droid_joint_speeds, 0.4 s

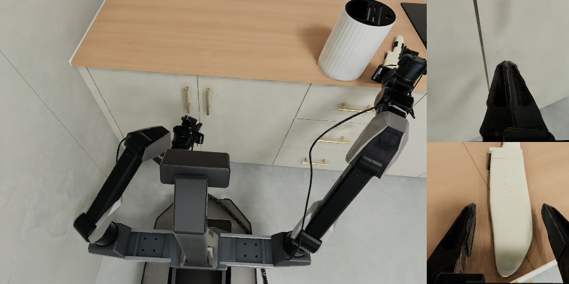R joints -31 120 -110 7 3 -2, 502 -615 229, 86 -42 -30, -44 -90 -1, 63. L joints -36 148 -52 -79 12 -4, 457 34 -76, 88 -39 -28, -41 -91 0, 0. Camera -172 -39 797, 53 1 -85, 5 -100 2

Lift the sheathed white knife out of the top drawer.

[-0.01, 0.13, -0.24, 0.20, 0.01, -0.01, 0.40, 0.00, 0.00, 0.00, 0.00, 0.00, 0.00, 1.00]
